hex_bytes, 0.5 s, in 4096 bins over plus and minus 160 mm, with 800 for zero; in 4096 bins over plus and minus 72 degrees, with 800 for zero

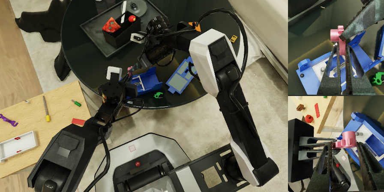R -40 604 328, -77 57 -28, 30 71 63, 31. L -55 613 303, 31 34 89, 95 -17 -27, 9. Camera 742, 0 94 34, 100 0 0

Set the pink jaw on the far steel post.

800800800800800800D217FA804749800800800DB6
